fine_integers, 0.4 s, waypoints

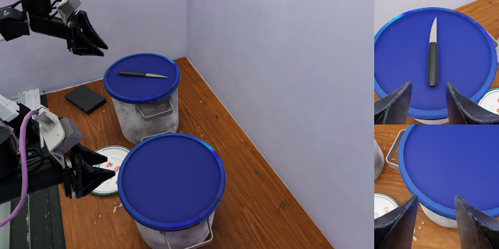R 278 -181 333, 95 18 -27, 19 -98 0, 40. L 357 236 350, 85 -47 -21, -49 -87 -2, 35. Camera 319 -508 786, 26 60 -75, 92 -40 0
27810,-18057,33291,-24043,-2303,-18296,3984,35742,23561,35046,21607,-5840,17478,3544

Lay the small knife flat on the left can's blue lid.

27811,-18057,33292,-24038,-2304,-18310,3966,34381,24085,34486,21903,-5814,16877,3560
